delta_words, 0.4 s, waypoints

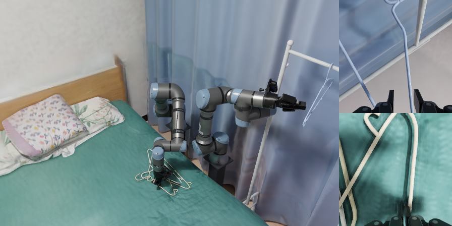R -70 1578 1351, 0 100 1, -60 1 -80, 6. L 599 739 1087, 86 -13 -48, -37 -82 -43, 30. Camera 1598, 0 58 81, 100 0 0

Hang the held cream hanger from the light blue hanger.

R up 39 near 2 tipaway 0 close 5 L right 0 tipaway 0 close 1
